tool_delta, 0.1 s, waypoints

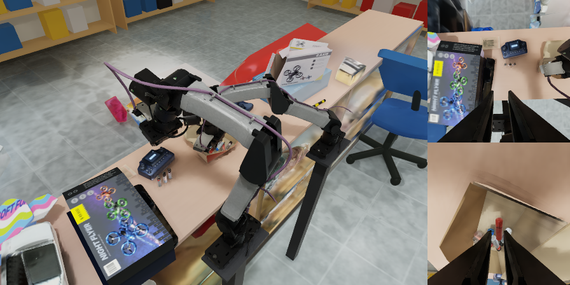R -5 818 908, 5 99 11, -88 -1 48, 19. L -165 563 648, -32 90 31, 70 0 72, 23. Camera 857, 0 66 75, 100 0 0

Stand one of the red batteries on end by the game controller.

R504501511501502504501 L500500500500499500499
